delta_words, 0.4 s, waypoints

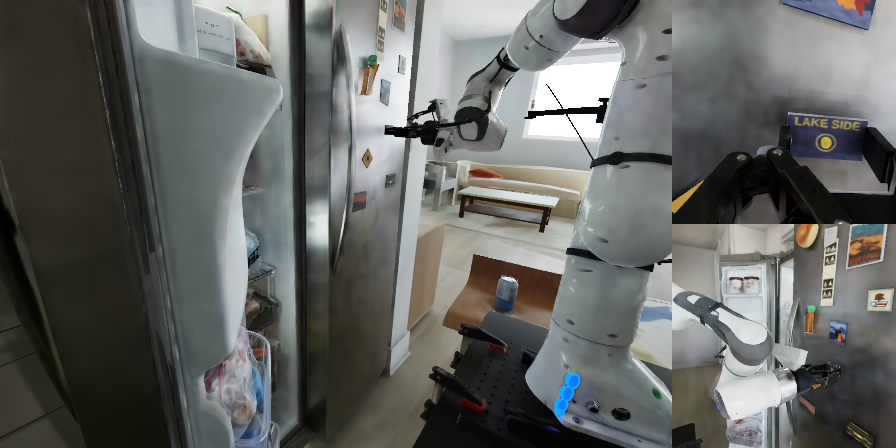R 185 18 1127, -83 -2 56, 56 -6 82, 56. Camera 1241, 1 30 95, 100 -3 0

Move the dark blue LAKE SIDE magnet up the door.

R left 15 down 3 away 16 tipnear 2 tipright 1 close 15
